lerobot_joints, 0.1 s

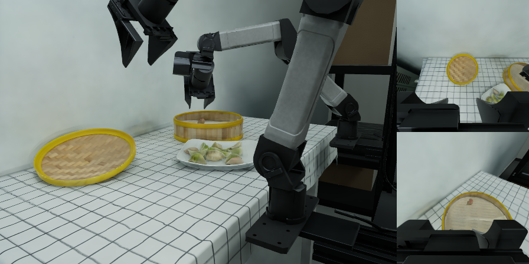R joints 38 137 128 -73 55 83, 454 -95 125, 57 -59 -57, -74 -67 -4, 49. L joints 0 74 84 -51 1 0, 333 303 290, 75 -2 -66, -1 -100 2, 72. Camera -154 813 303, 54 -81 -24, -83 -55 -1
{"right_j1.pos": 38.0, "right_j2.pos": 136.7, "right_j3.pos": 127.5, "right_j4.pos": -73.0, "right_j5.pos": 54.7, "right_j6.pos": 83.3, "right_grip.pos": 66, "left_j1.pos": -0.1, "left_j2.pos": 74.3, "left_j3.pos": 84.1, "left_j4.pos": -51.3, "left_j5.pos": 1.1, "left_j6.pos": -0.2, "left_grip.pos": 98}

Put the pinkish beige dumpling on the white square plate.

{"right_j1.pos": 32.6, "right_j2.pos": 142.1, "right_j3.pos": 134.2, "right_j4.pos": -79.7, "right_j5.pos": 56.9, "right_j6.pos": 87.8, "right_grip.pos": 68, "left_j1.pos": -0.1, "left_j2.pos": 74.3, "left_j3.pos": 84.1, "left_j4.pos": -51.3, "left_j5.pos": 1.1, "left_j6.pos": -0.2, "left_grip.pos": 99}
